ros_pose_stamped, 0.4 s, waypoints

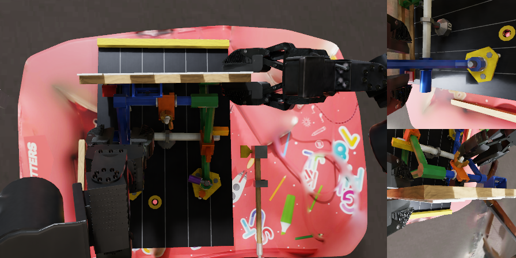R 483 -110 185, 17 72 -68, 97 2 26, 15. L 398 70 137, 50 0 -86, 0 100 0, 32. Camera 301 7 858, 14 -8 -99, -1 -100 8
right_pose: {position: {x: 0.4829, y: -0.1100, z: 0.1853}, orientation: {x: -0.605, y: -0.688, z: -0.353, w: 0.190}}
right_gripper: {position: 0.0146}
left_pose: {position: {x: 0.3979, y: 0.0704, z: 0.1366}, orientation: {x: -0.002, y: 0.965, z: 0.002, w: 0.260}}
left_gripper: {position: 0.0321}

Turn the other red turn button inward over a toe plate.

right_pose: {position: {x: 0.4830, y: -0.1099, z: 0.1852}, orientation: {x: -0.605, y: -0.688, z: -0.353, w: 0.190}}
right_gripper: {position: 0.0000}
left_pose: {position: {x: 0.4030, y: 0.0697, z: 0.1275}, orientation: {x: -0.002, y: 0.966, z: -0.002, w: 0.260}}
left_gripper: {position: 0.0000}
